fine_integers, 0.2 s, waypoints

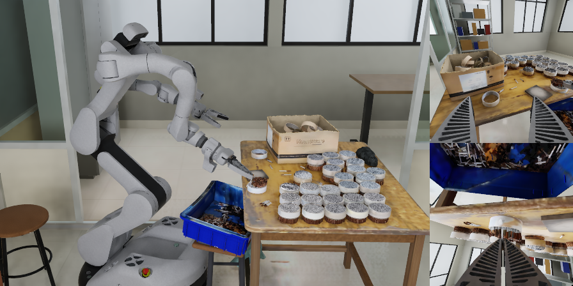R 571 -55 61, 89 -9 -46, 3 99 -12, 3. L 336 269 183, 93 2 -38, 2 -100 -1, 119. Camera 1021 -1732 843, -32 88 -34, 94 34 0
57113,-5451,6144,-413,20462,-1452,317,33582,26930,18296,-25918,-84,-17396,11914

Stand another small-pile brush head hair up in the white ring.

57030,-5539,4891,-480,20455,-1469,166,33582,26931,18296,-25918,-84,-17396,11914
